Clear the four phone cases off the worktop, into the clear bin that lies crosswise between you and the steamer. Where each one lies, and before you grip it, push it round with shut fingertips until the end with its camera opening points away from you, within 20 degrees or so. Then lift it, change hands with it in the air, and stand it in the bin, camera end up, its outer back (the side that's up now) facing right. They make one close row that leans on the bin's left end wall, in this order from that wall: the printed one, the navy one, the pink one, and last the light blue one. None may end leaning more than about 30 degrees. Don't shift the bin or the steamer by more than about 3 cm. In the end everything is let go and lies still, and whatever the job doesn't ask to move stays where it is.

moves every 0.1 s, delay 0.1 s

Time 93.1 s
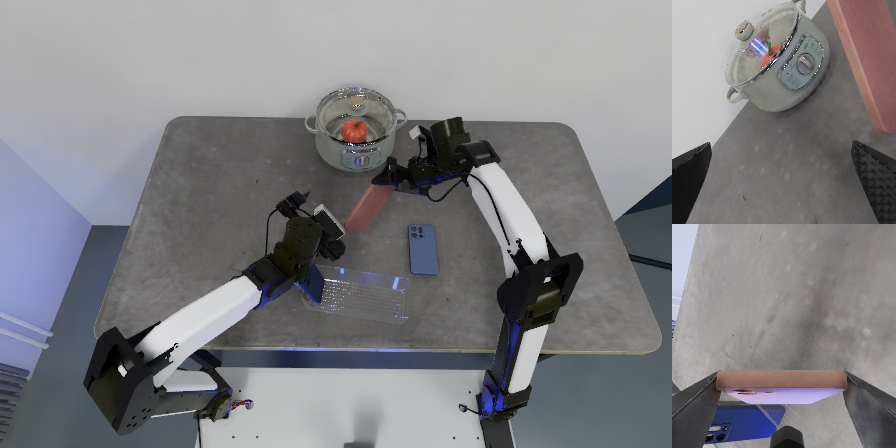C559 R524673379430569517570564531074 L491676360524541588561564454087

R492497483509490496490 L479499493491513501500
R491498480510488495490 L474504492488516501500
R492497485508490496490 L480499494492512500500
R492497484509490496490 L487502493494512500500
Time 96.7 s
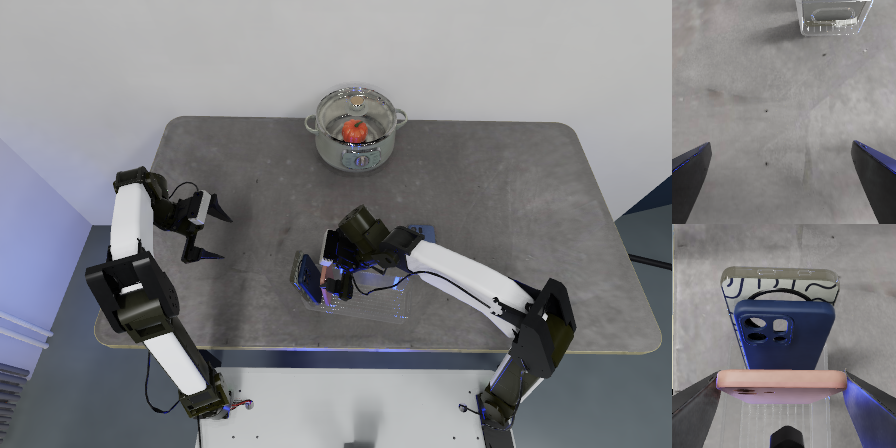C559 R491695334444582509515500599074 L436696351563577506493513401087

R500501501 L502499498
L502499499
hold
hold
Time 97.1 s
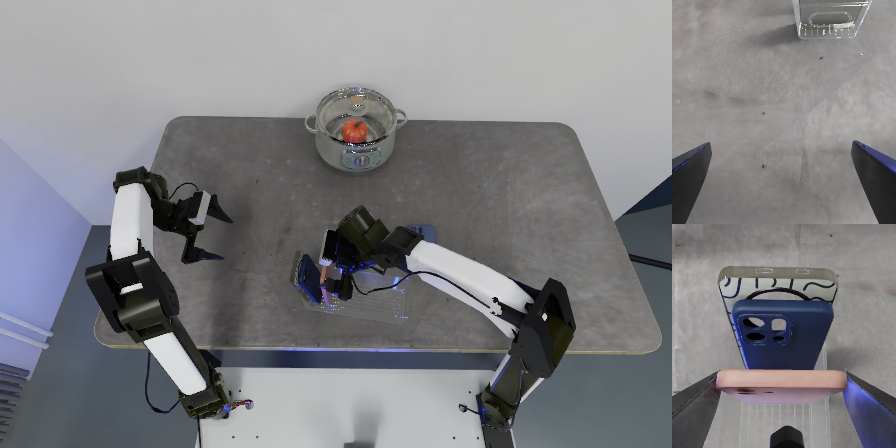C559 R491695334444582509517500599074 L436696350564576505493513401087

hold
hold
R494503501499499495490
R488504501498499492490
R492505498498499493490
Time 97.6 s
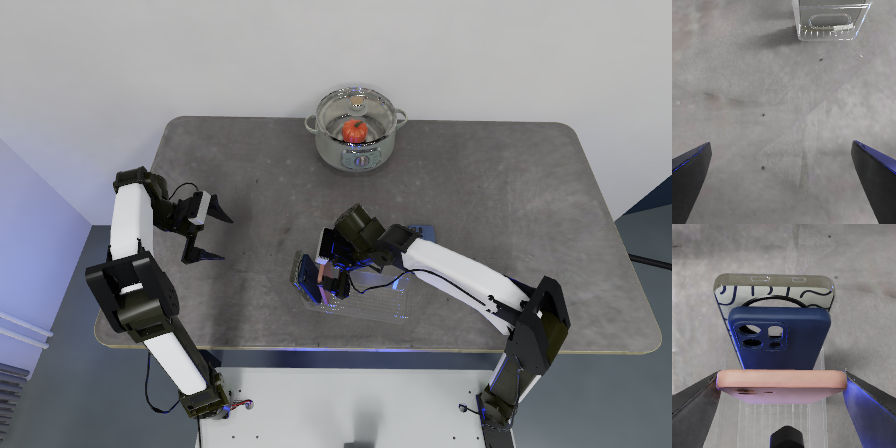C559 R487695335447585509516499599074 L436695350565576505493512401087

R496505498498500494490
R496503500498500495490
R494503500498500496490
R495503499498500496490
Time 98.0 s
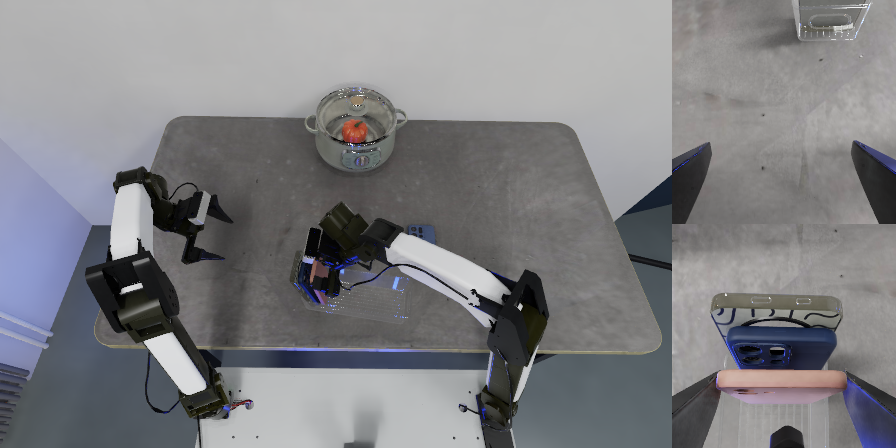C559 R485697336452587507515500599074 L436695350565576505493512401087

R496503499499500496490
R499505499
R501507499
R502506499
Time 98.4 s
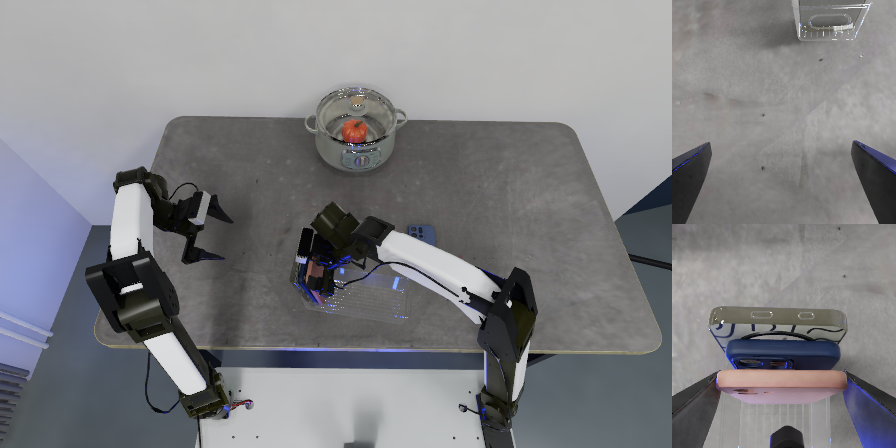C559 R483698335455589507515500599074 L436695350565576505493512401087

R501503500
hold
hold
hold
R500501500500501500515
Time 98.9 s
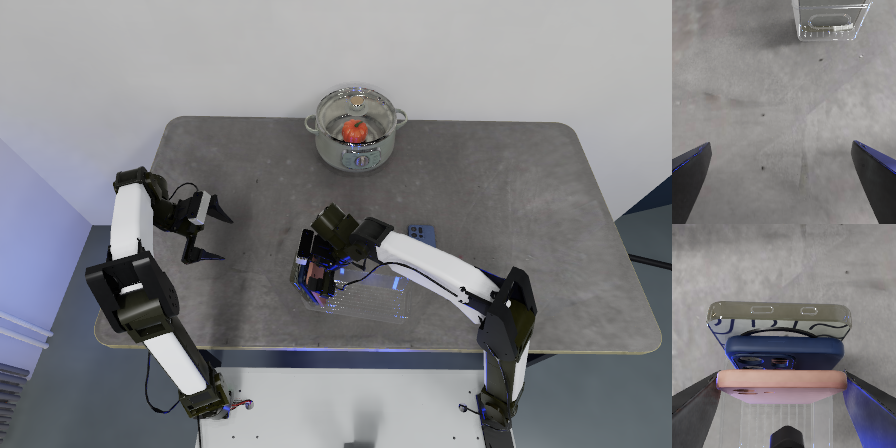C559 R483698335455589506515501599074 L436696350565576505493512401087

R501501500500501500515
R501500500500500500513
hold
hold
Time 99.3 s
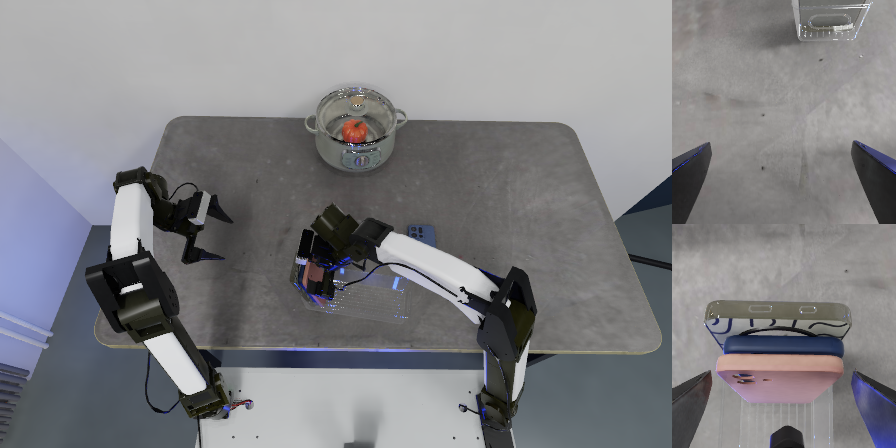C559 R483699336455589507516501599088 L436696350565576505493512401087

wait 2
R510486498
R519472498500501500500
R529478503499508500500
R535495508498515499500
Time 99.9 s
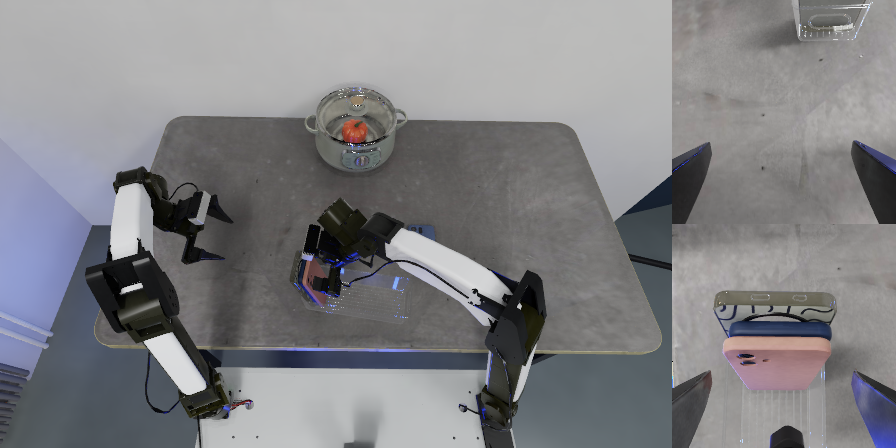C559 R489691336454589509519500598088 L436696350565576505493512401087

R525506506497513498500
R522508510498514498500
R524510512499517499500
R531513515499521499500
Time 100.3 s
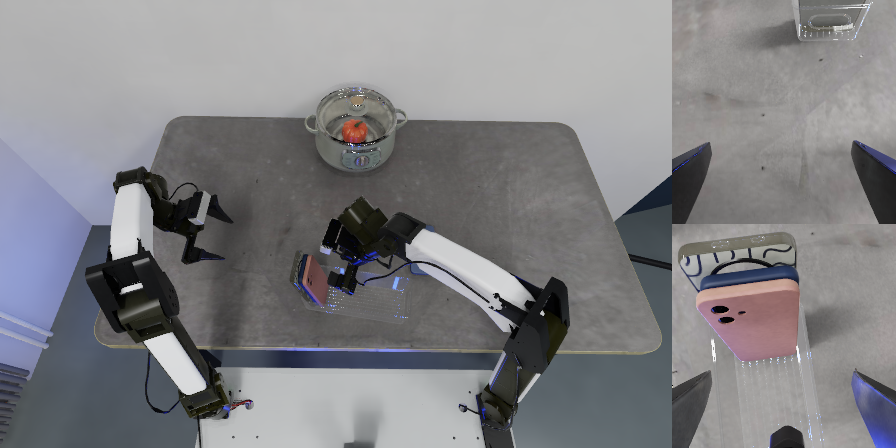C559 R500695339460591513537503593088 L436696350565576505493512401087

R531512516499522499500
R530511516499522499500
R530511516499522499500
R530511516499521499500
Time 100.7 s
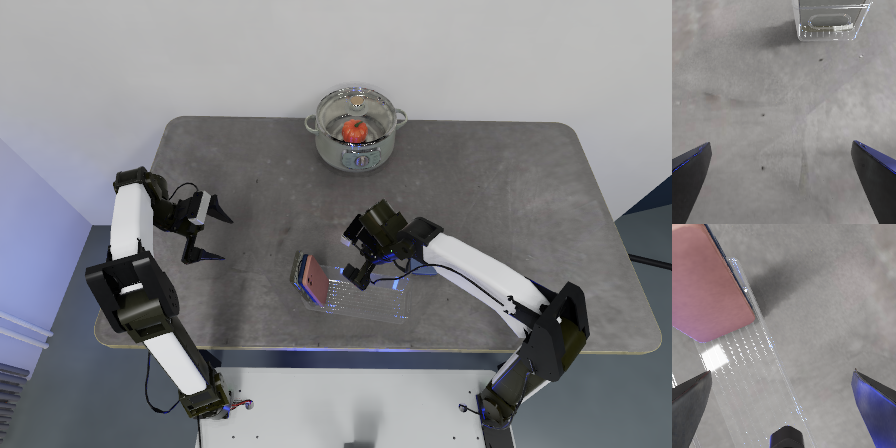C559 R512700345467592521561503579088 L436696350565576505493512401087

R530512515499521499500
R530512515499522499500
R530511515499522499500
R530511515500522499500
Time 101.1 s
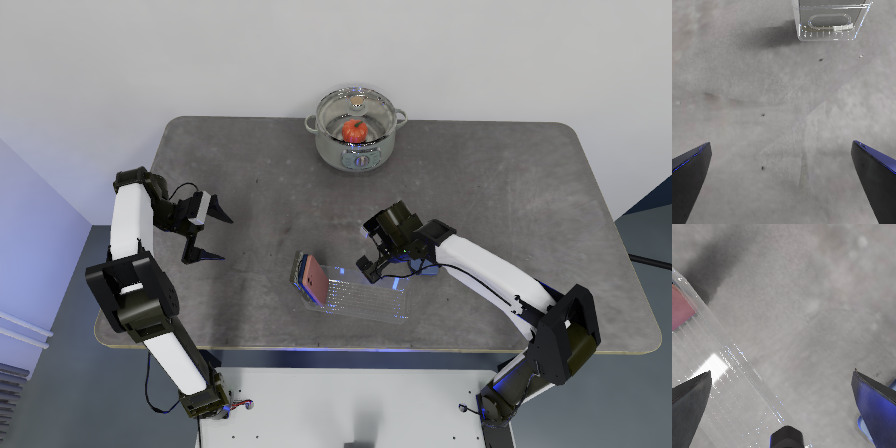C559 R524705350475593526579504561088 L436696350565576505493512401087

R531511515500522499500
R531511515499522498500
R531511515499522498500
R532513515499521498500
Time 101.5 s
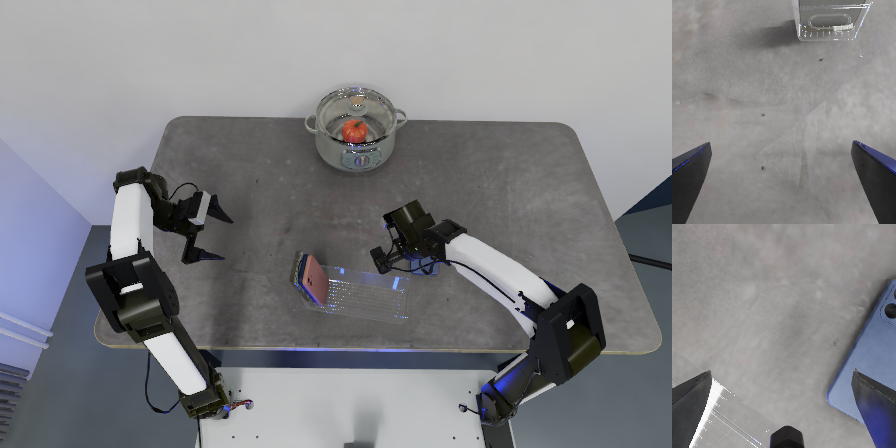C559 R536710356485594530593503538088 L436696350565576505493512401087

R533514514499521498500
R521509510500514499500
R518507509500512499500
R518507509500512499500
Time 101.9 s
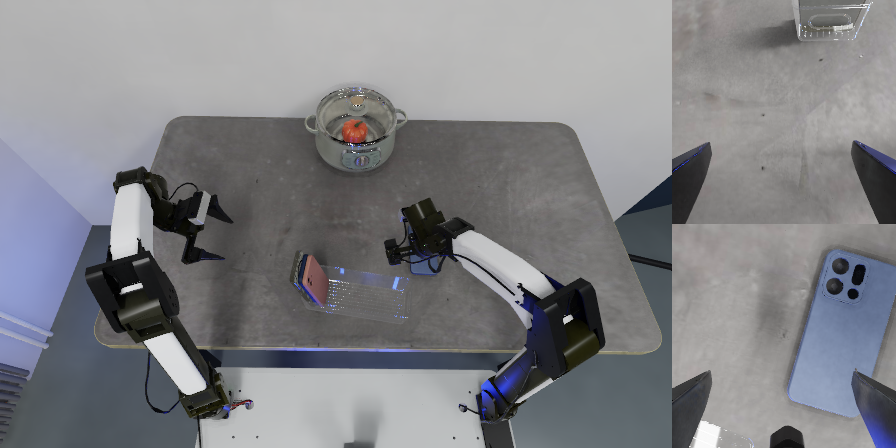C559 R545714360491595530598503519088 L436696350565576505493512401087

R520509509500513498500
R515506507500510498500
R512505506500508499500
R511504506500507499500
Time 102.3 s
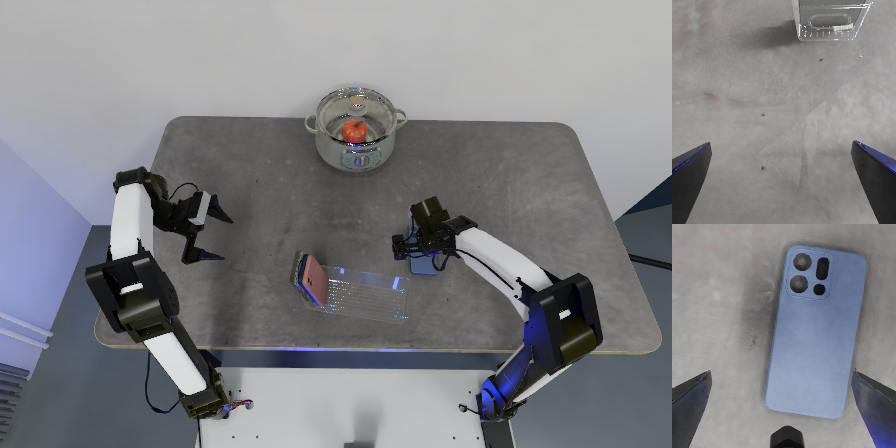C559 R552716363496595530600502507088 L436696350565576505493512401087

R510504506500506499500
R509504505501505499500
R509503505501505499500
R509503504500505498500
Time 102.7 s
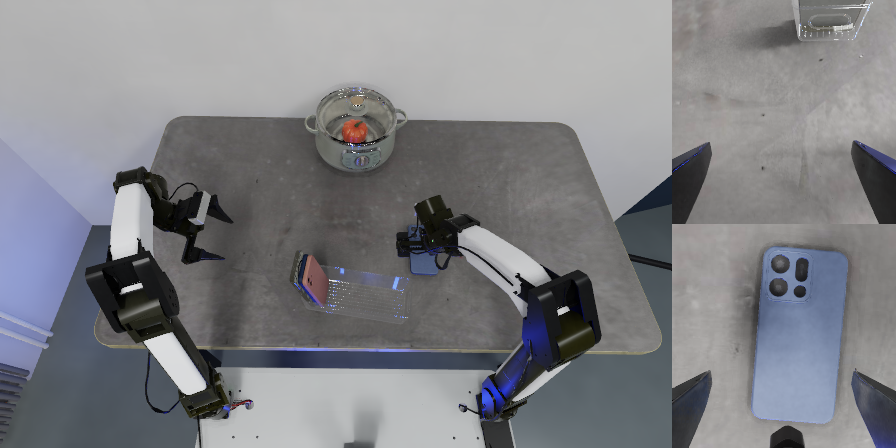C559 R555718364498596529600502501088 L436696350565576505493512401087

R509503504500506498500
R507502503500504498500
R505501502
R503501501
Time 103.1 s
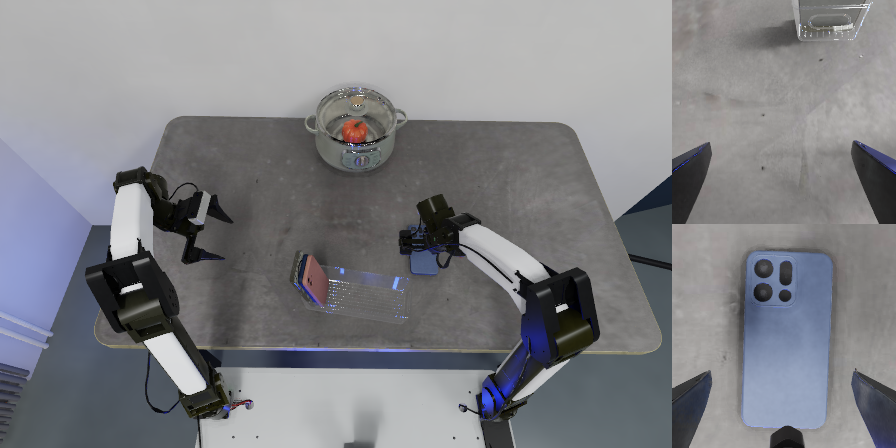C559 R557718365500596529600501497088 L436696350565576505493512401087

R503501500
R503501500
R503501500
R502501500
hold
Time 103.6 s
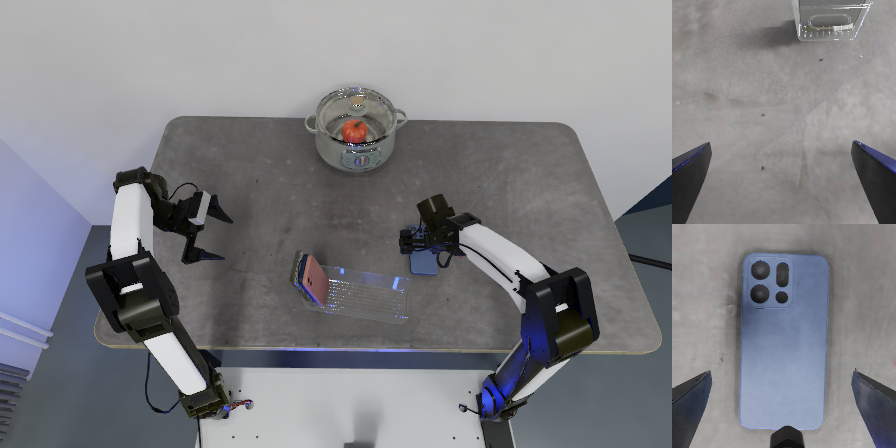C559 R557718365501596529600500496088 L436696350565576505493512401087

hold
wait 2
R500510504
R499518507501501500500
R499519509
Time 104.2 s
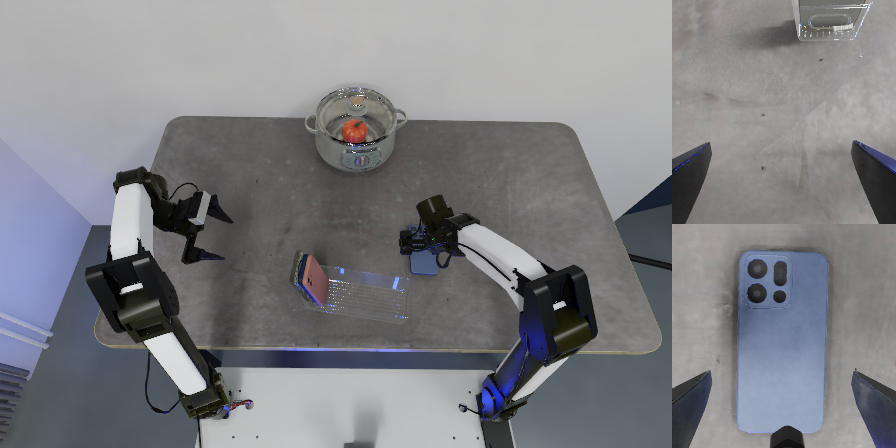C559 R558722366502596528600499495088 L436696350565576505493512401087

R499513510
R499510509
R499509507
R499506505
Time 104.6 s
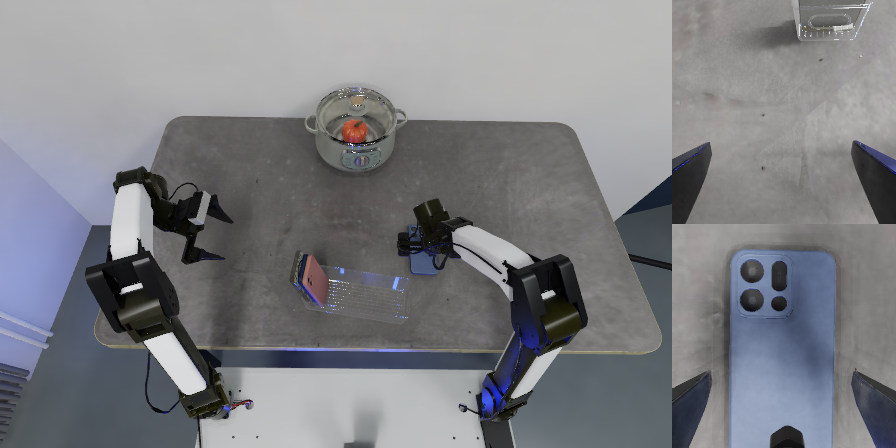C559 R558727368502596529600499495088 L436696350565576505493512401087

R499505504
R499505504
R500506504
R500507505
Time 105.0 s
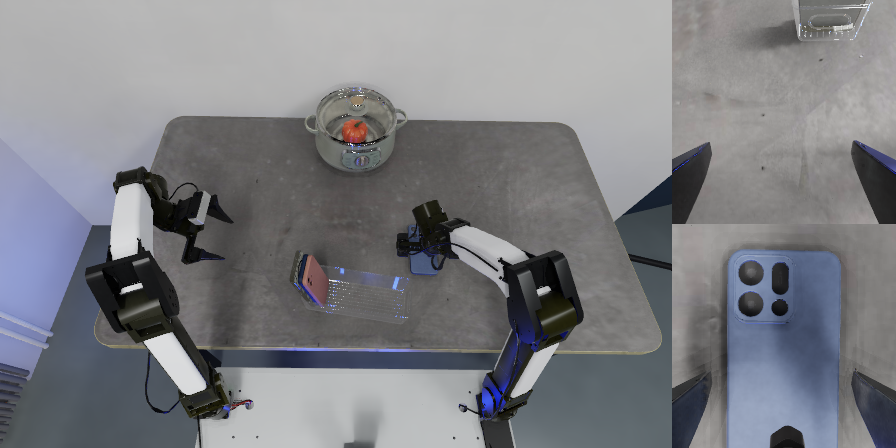C559 R558730369502596529600499494088 L436696350565576505493512401087

R499505504
R499502503
R499500502
R499500502
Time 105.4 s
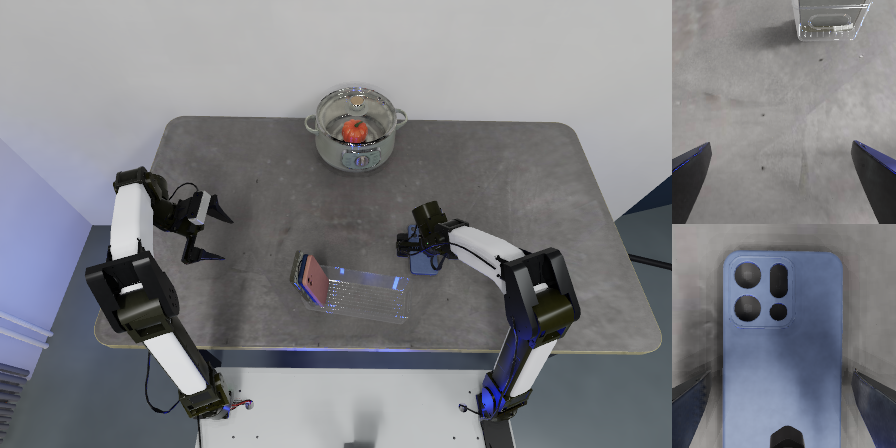C559 R558731370502596529600499494088 L436696350565576505493512401087

R499500502
R499500501
hold
hold
hold
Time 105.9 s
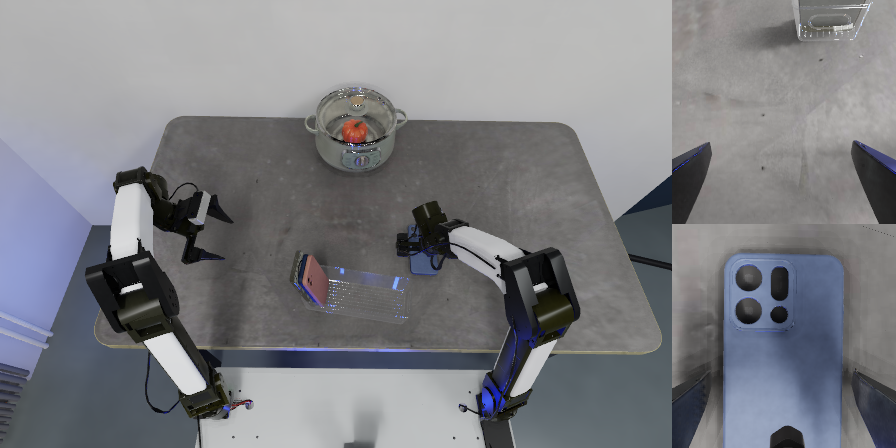C559 R558731370502595530600499495088 L436696350565576505493512401087

hold
R499500500500500501460 L507497501
R499500500500500501460 L513495502
R500500500500500500460 L518493503
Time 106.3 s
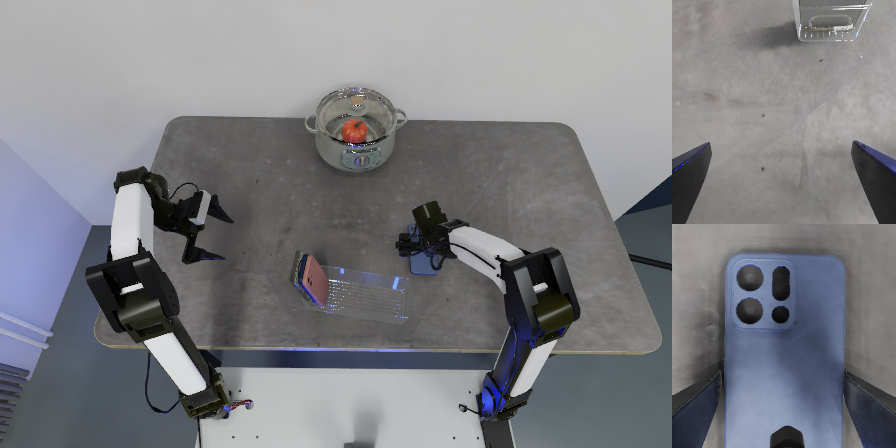C559 R557731370502595530600500495072 L438695351564576505493512401087

R500500500500500500460 L518493503
R498485500501498500460 L519493503
R496470500502496501460 L519493504
R495471501502497501490 L513495503
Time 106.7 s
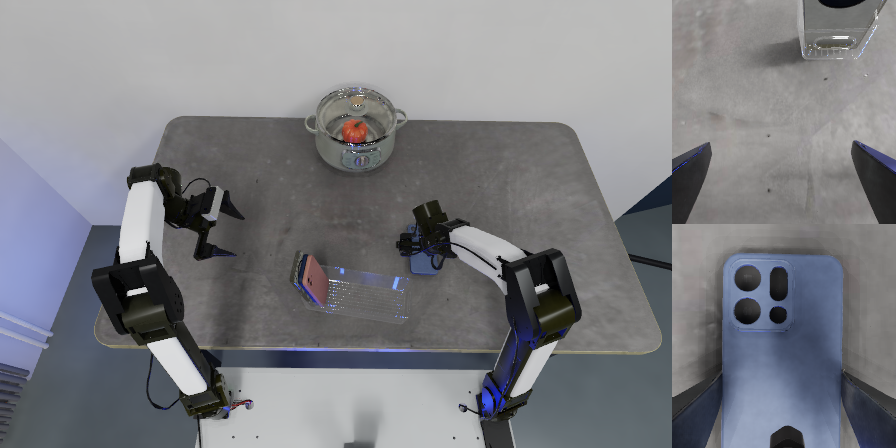C559 R557726370501595531600500497071 L445692351564576504492512401087

R489478499504491503490 L514493504
R483483497506485504490 L518491504
R478481499509481506490 L523490505
R477481503510480507490 L524490505
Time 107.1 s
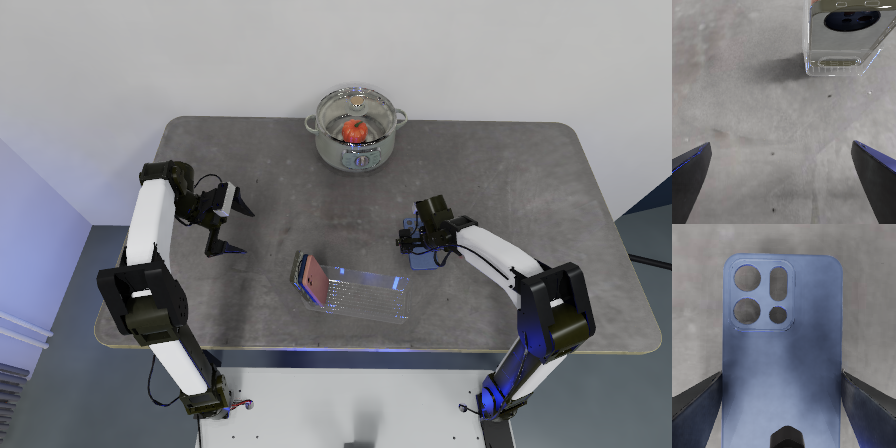C559 R552719369491593537599505512071 L452690352564576504492512401087

R478483502510480507490 L523490506
R477483502511480507490 L523489506
R478483502511480507490 L523489505
R477483502511480507490 L523490505
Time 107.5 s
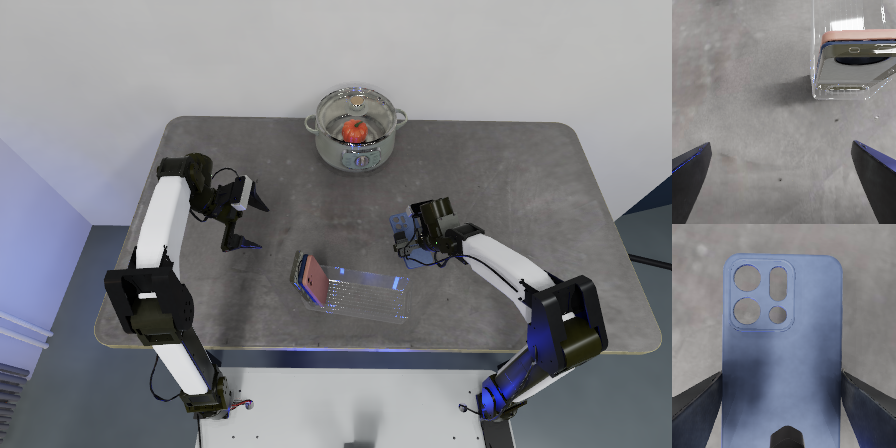C559 R544713368475587543593510536071 L461686354564577504492512401087

R478483502511480507490 L523490505
R478482502512480507490 L523490506
R478482502512479508490 L523489506
R478482501512479508490 L522490506501498501500
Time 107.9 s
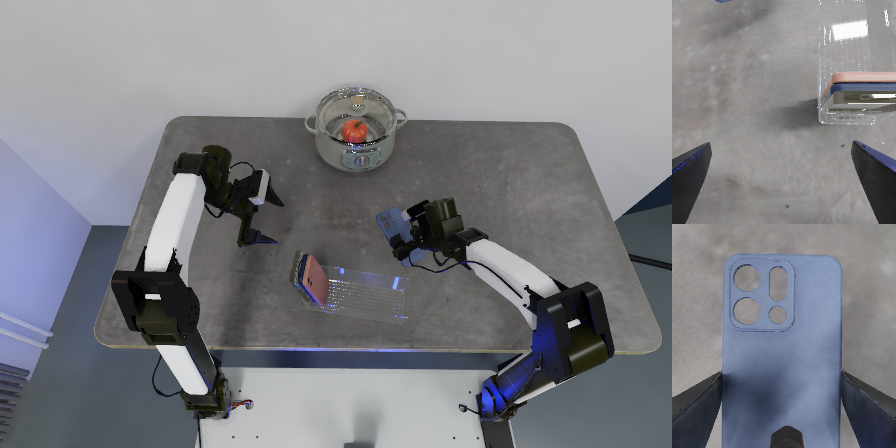C559 R537708367457579545580511558071 L470682355565576505492513401087

R478482501511479508490 L522492506
R479481501511480507490 L521494507
R478481500511480507490 L522493507
R478483499511479508490 L522493507
